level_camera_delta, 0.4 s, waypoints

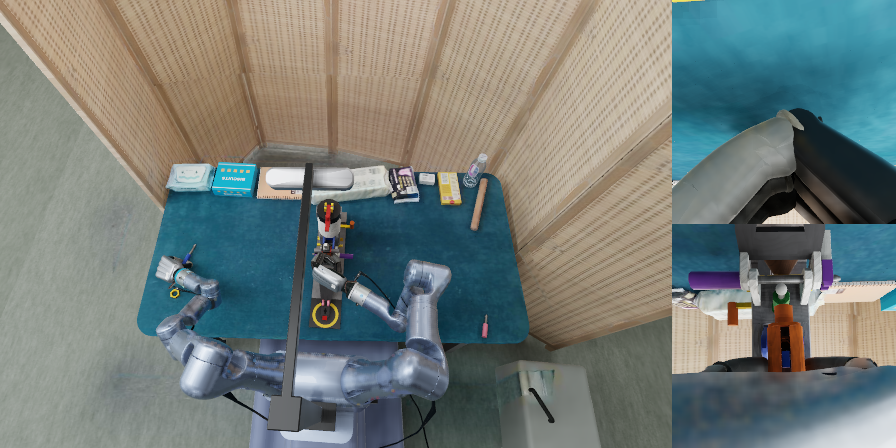R -27 1124 470, 2 41 91, -100 -3 4, 27, tips -9 103 116, -23 123 145, -29 85 92, -45 83 82, -60 78 70. L -570 1313 518, 20 76 62, -95 0 31, 14, tips -3 95 109, 16 109 140, 19 65 66, 34 65 59, 50 71 53. Camera 1322, 0 89 46, 100 0 0

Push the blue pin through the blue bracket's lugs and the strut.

R500500500500500500473t500500501i500500500l500500500 L537450496508514505486i500500500m500500500l500500500
